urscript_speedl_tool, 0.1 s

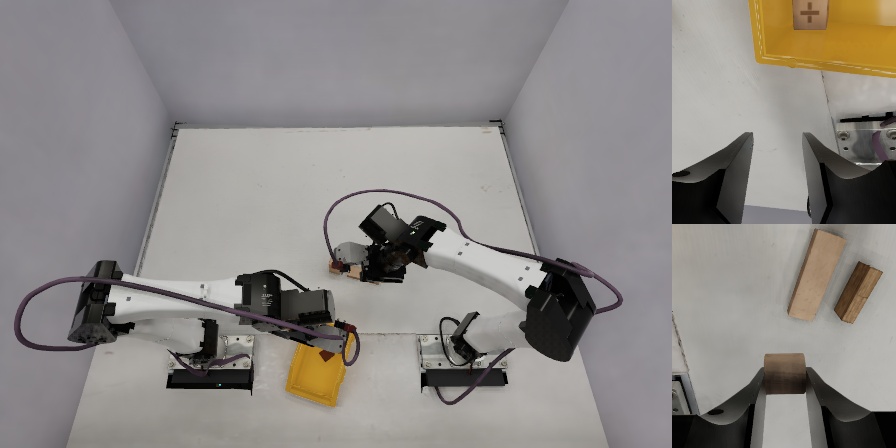R 115 850 329, -30 95 7, -4 -8 100, 29. L -108 825 223, 18 97 18, -30 23 -93, 40. Camera 964, -1 88 48, 100 1 0

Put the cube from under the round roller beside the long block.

speedl(in_tool([0.117, 0.046, 0.050, 0.03, -0.23, 0.36]), a=5) # right
rq_move(212) # right
speedl(in_tool([0.101, 0.040, 0.046, -0.04, -0.05, -0.01]), a=5) # left
rq_move(147) # left
